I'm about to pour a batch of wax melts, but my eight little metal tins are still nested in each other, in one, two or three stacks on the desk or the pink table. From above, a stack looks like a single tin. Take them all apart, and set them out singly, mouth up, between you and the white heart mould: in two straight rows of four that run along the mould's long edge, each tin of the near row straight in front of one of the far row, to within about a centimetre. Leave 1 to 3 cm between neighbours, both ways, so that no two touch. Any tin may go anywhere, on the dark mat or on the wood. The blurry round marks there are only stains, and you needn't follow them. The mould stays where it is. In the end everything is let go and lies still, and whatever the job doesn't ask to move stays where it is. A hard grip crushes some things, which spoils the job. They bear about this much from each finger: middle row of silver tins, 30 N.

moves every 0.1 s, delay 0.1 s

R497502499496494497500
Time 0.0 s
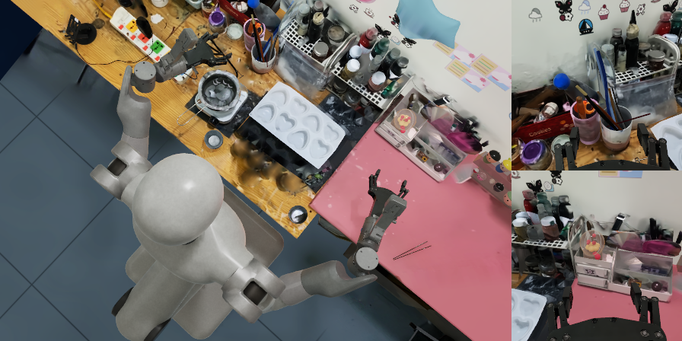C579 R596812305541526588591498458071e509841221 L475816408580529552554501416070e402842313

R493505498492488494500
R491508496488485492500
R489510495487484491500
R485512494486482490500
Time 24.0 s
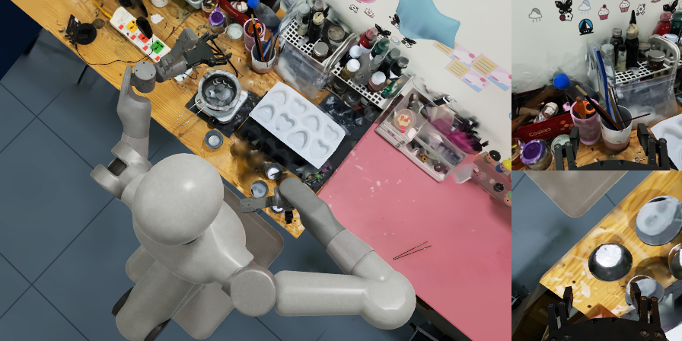C579 R526857288499600499484501599070e570760230 L475816408580529552554501416070e402842313

R552469487e489488445
R547472489e488492456
R538477491
R530482494
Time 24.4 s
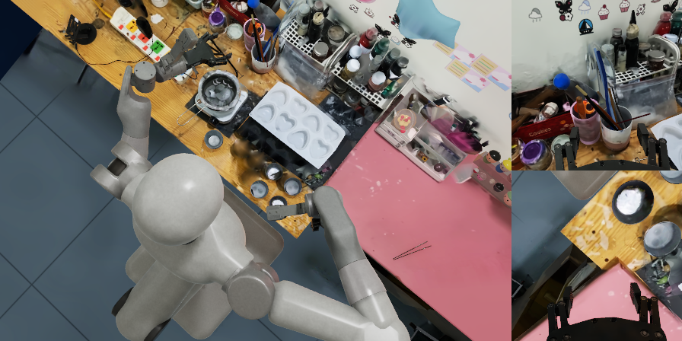C579 R544846282500600499484501599070e567756210 L475816408580529552554501416070e402842313

R516490497
R507496500
R502499500
hold
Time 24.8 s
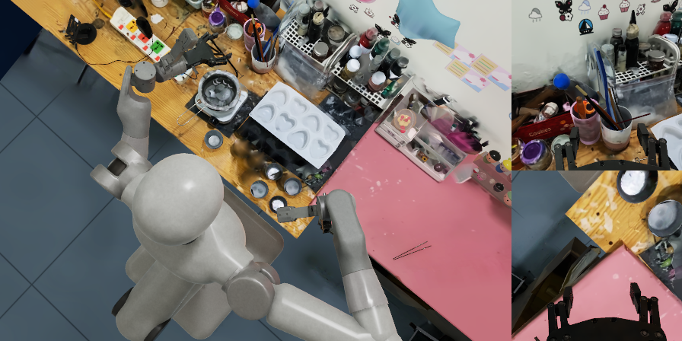C579 R550842281500600500485500599070e565757204 L475816408580529552554501416070e401841313

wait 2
L501501495502506504500
L503503491505512509500
L503505487507516512500
L504506483507517514500
L505508479508518515500
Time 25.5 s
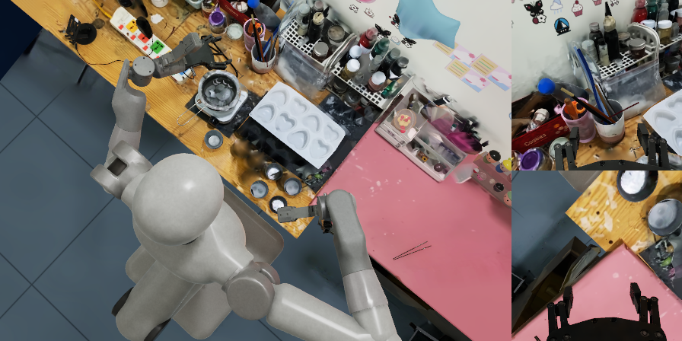C579 R550842281500600500485500599070e565757204 L477816404584534542540511409070e394839318

L506509476508520516500
L506510472508521517500e463468529
L507509471509522517500e464462532
L507512468510524518500
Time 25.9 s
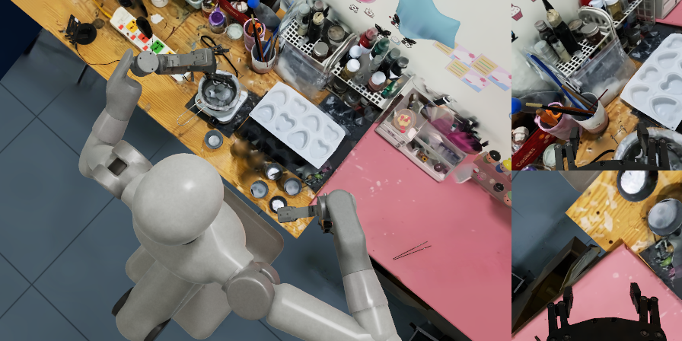C579 R550842281500600500485500599070e565757204 L479819394584549522510527404070e381829329

L508511467510524518500
L508511469511524519500e484449541
L508510469511525519500e489442544
L505513470511525519500
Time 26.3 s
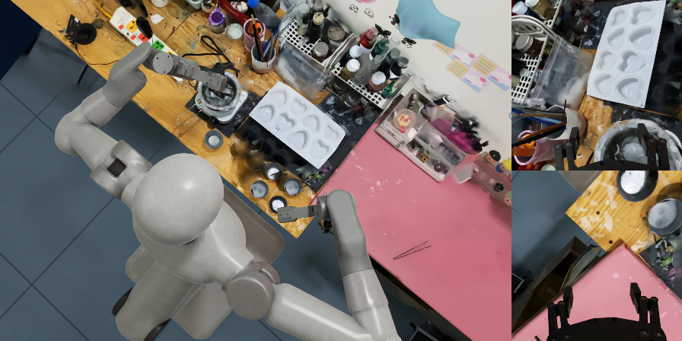C579 R550842281500600500485500599070e565757204 L483824379572570501464538415070e373811345

L506513471511525519500
L507512472511524518500e529478535
L510510472510524517500e530465536
L508510474510524517500
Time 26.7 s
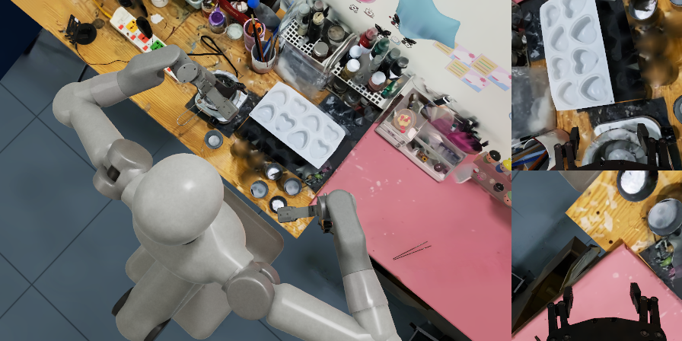C579 R550842281500600500485500599070e565757204 L485830367551585491431535436070e378799358

L506510476511524517500
L506509478511524517500e542444529
L505508481511523517500e547443523
L504506486511521515500
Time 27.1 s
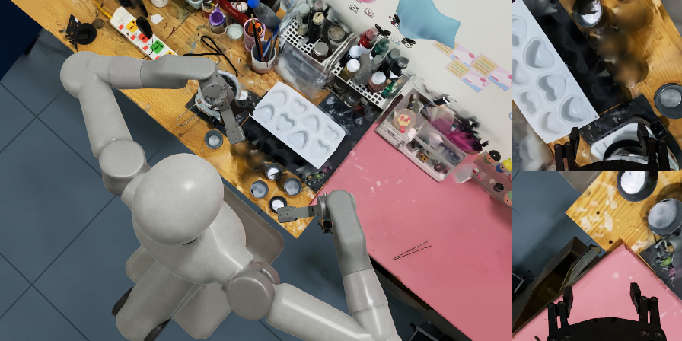C579 R550842281500600500485500599070e565757204 L487835356527596489409522466070e392781371

L505505487509519513500
L504505488507517512500
L503504491507515512500e542461499
L501502496505509507500e525475498
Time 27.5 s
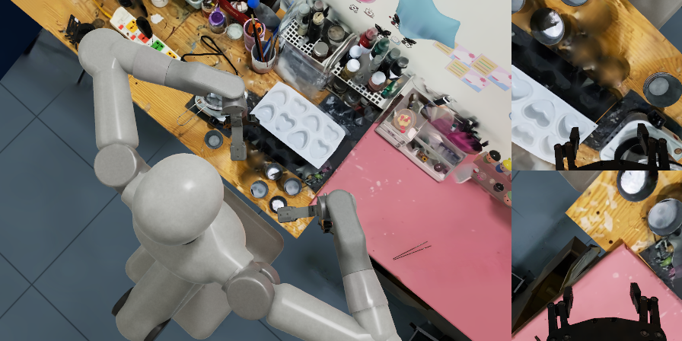C579 R550842281500600500485500599070e565757204 L489838349503600497400503497070e411763375

L501499501503503502500
hold
hold
hold
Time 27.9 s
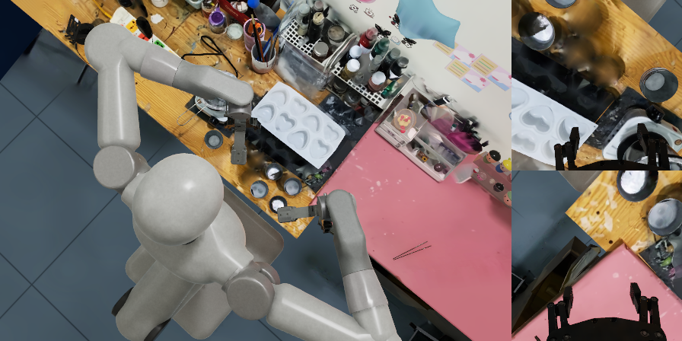C579 R550842281500600500485500599070e565757204 L489838349500600500400500502070e417758375

hold
L491507499
L481513498
L467521496
L458526495e465498496
L457527494e466495494
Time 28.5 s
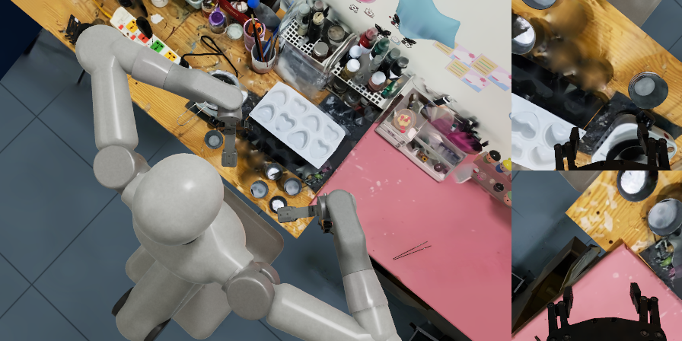C579 R550842281500600500485500599070e565757204 L480844348500600501400500503070e409760374

L461523496
L471518497
L477514496
L488507497e491496496
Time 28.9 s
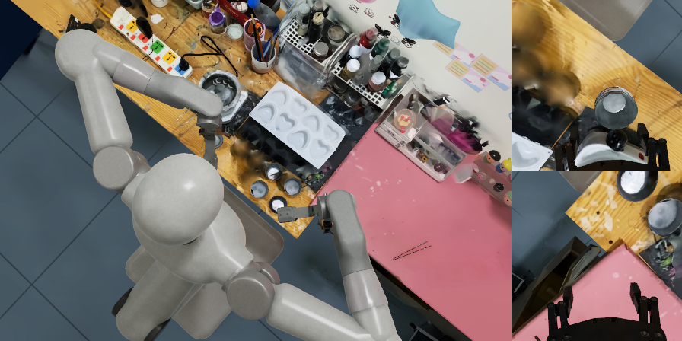C579 R550842281500600500485500599070e565757204 L468852347500600501400500502070e399760373

L495502498e498493498
hold
hold
hold
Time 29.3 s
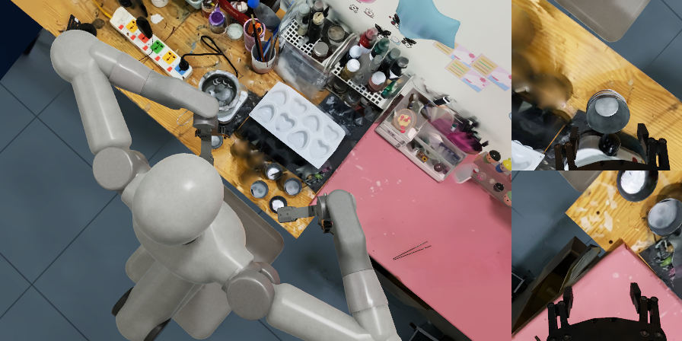C579 R550842281500600500485500599070e565757204 L465854347499600501400499502070e397759372

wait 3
L499512500
L499524500
L497524500
L497519501
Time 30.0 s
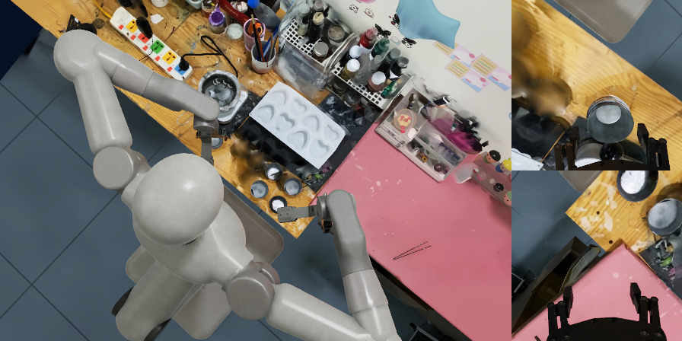C579 R550842281500600500485500599070e565757204 L465858346500600501400500503070e398760372

L498510501500499500494
L499504501500499500494
L500501501500500500488
L500500501500500500488
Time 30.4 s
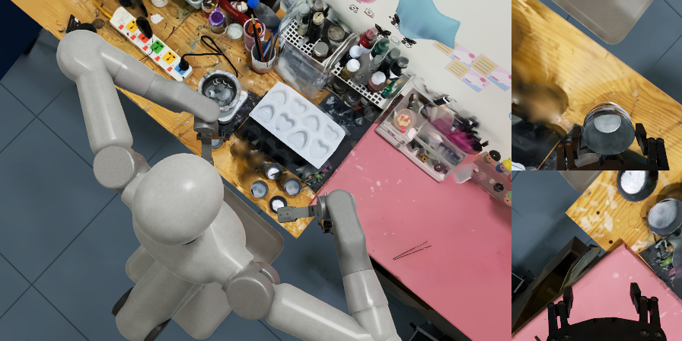C579 R550842281500600500485500599070e565757204 L464863346500600500400500502064e399762373

L500500501500500500488
L500500502500500500488
L500493501500500500494
L500487501500499500494
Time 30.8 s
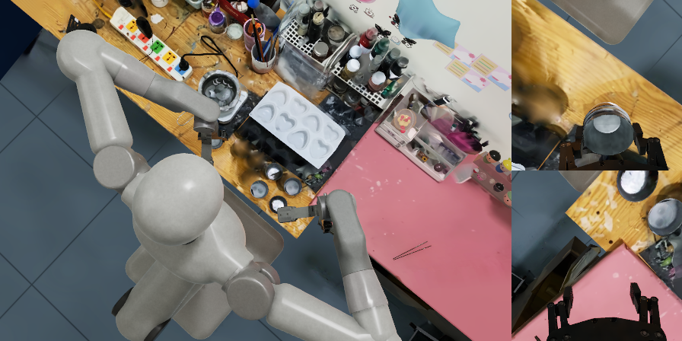C579 R550842281500600500485500599070e565757204 L464863346499600500400499503059e398762373

L501479500500500499494
L501474500500500499504
L502482500
L502493501e501493499
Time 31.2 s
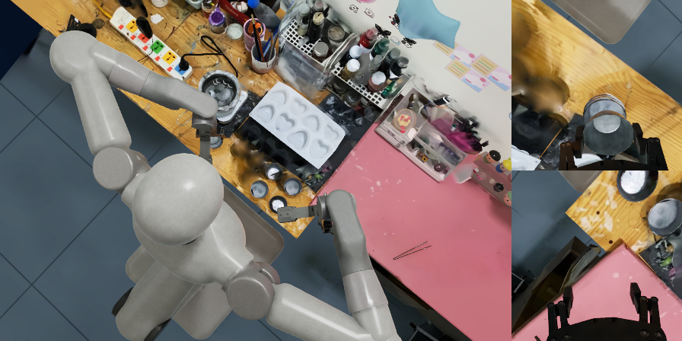C579 R550842281500600500485500599070e565757204 L464855347500600500400500502059e396759372

Le503495500
hold
hold
hold
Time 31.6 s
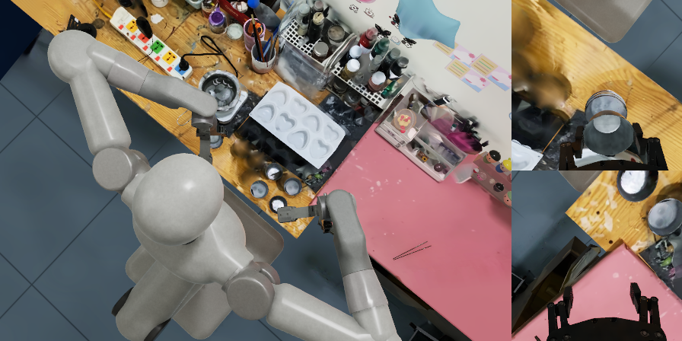C579 R550842281500600500485500599070e565757204 L464854347500600500400500502059e397758372

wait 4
L511500495
L521501491
L537502486
L546503482
L551507479
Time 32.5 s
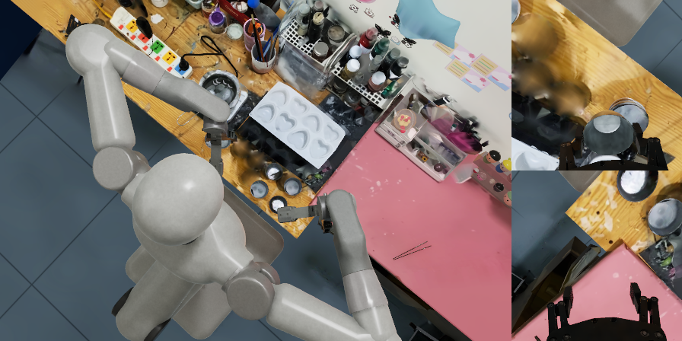C579 R550842281500600500485500599070e565757204 L474855342500600500400500501059e409757374

L551512479e565505498
L544515481e557507494
L538515485
L526518490
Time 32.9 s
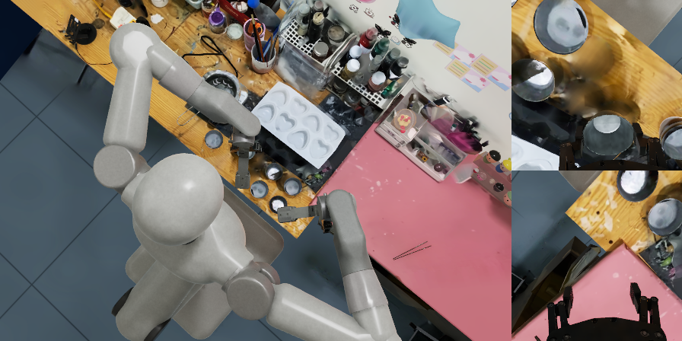C579 R550842281500600500485500599070e565757204 L493859334500600500400500502059e432759373

L516522493
L506520498
L501516500
L500509501501500501514
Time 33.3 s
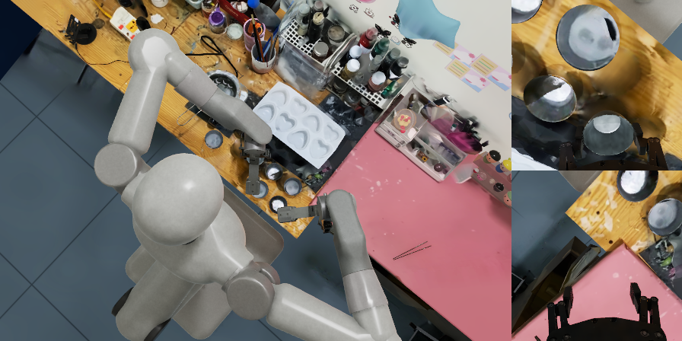C579 R550842281500600500485500599070e565757204 L499866331500600500400500502059e441764371

L500504501501500501513
L500502502500500500510
L500501502
L500501502
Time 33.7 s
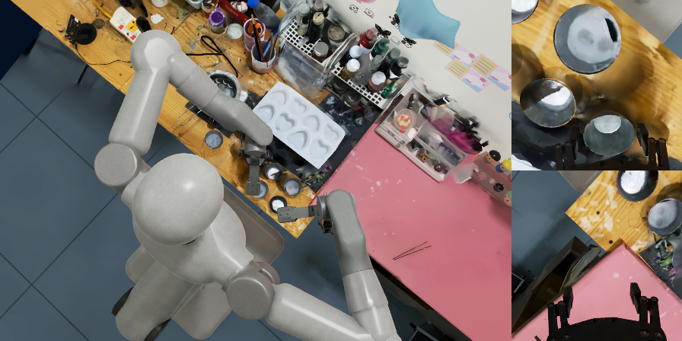C579 R550842281500600500485500599070e565757204 L499868331500600500400500503070e442765371

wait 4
L496491502
L493482503
L478480509
L464483515
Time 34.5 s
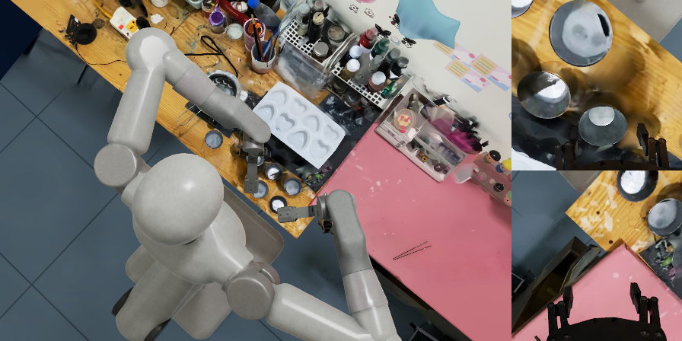C579 R550842281500600500485500599070e565757204 L497865332499600500400499502070e440763372

L450488521
L445489523
L448491521
L456492518
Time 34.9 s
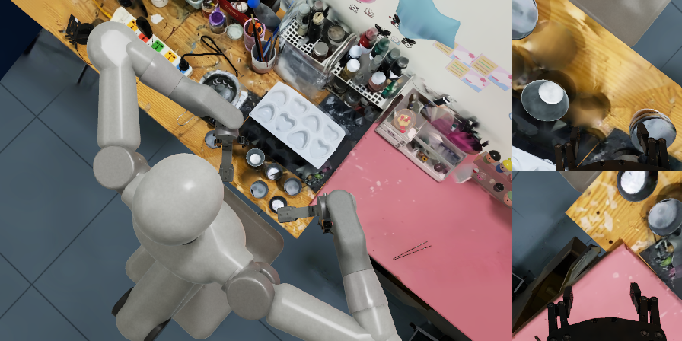C579 R550842281500600500485500599070e565757204 L477859341500600500400500503070e416757374

L467495513
L476496509
L488497504
L497498501
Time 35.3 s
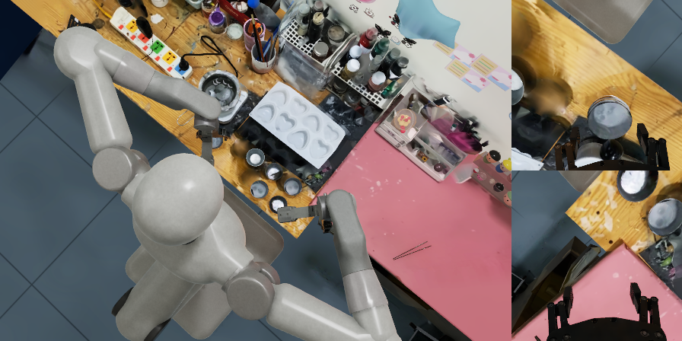C579 R550842281500600500485500599070e565757204 L465857346500600500400500502070e400756372

hold
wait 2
L500510500
L500519500
L498520500
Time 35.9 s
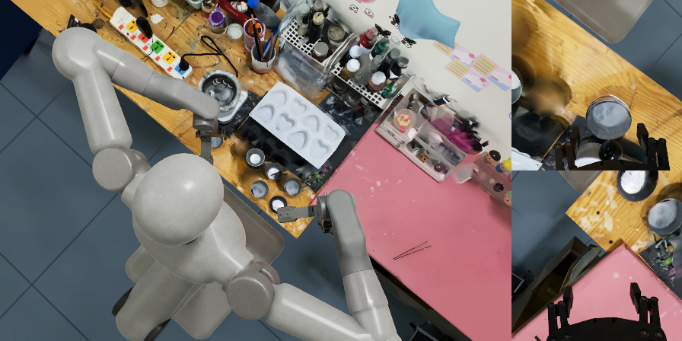C579 R550842281500600500485500599070e565757204 L465859347500600500400500503070e399757372

L499516500e502515503
L500509500500500500494e499513502
L500504498500499500494
L500500500500500500488
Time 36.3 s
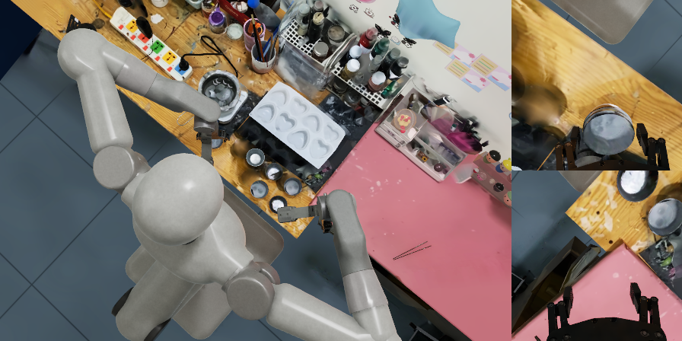C579 R550842281500600500485500599070e565757204 L464865347500600500400500502067e400761373

L501499500500500500488
L501499500500500500488
L501499500500500500488
L501493500500500500494
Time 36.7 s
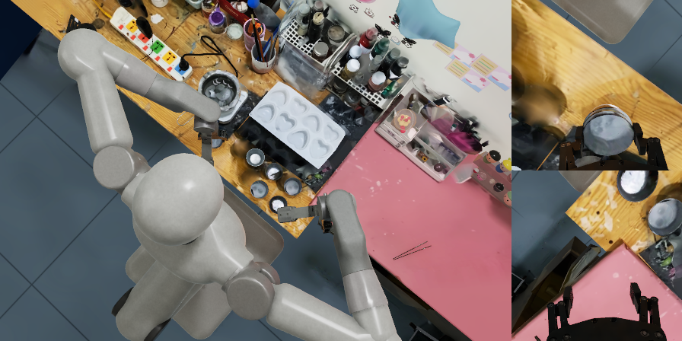C579 R550842281500600500485500599070e565757204 L464865347500600500400500502059e400761373

L501487500500500500494e493499498
L501479500500500499494e489496496
L501475499500500499504
L501483500
